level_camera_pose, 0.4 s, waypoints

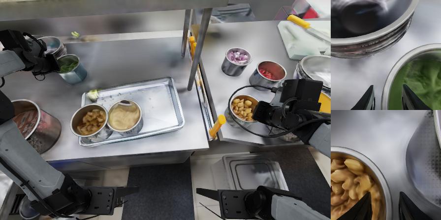R 357 468 234, 24 82 52, 91 0 -42, 32. L -529 470 487, -24 72 65, 94 0 35, 32. Camera 551, -1 88 47, 100 1 0
R589617309524582552591500458032 L368618372476572565594500535032

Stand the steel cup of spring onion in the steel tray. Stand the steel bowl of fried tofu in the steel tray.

R589618309524582551591500458032 L369619372478572565594499533032
